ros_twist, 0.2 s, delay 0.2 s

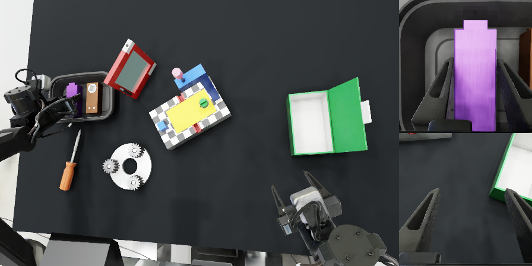R 260 -257 176, 73 35 -58, 43 -90 -1, 63. L 496 381 29, 63 3 -78, 5 -100 0, 40. Camera 299 -196 730, 11 22 -97, 2 -97 -22

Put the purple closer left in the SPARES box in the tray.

right_twist: {linear: {x: 0.000, y: 0.000, z: 0.000}, angular: {x: 0.00, y: 0.00, z: 0.00}}
right_gripper: {position: 0.060}
left_twist: {linear: {x: 0.006, y: 0.007, z: 0.007}, angular: {x: 0.02, y: -0.03, z: 0.01}}
left_gripper: {position: 0.000}
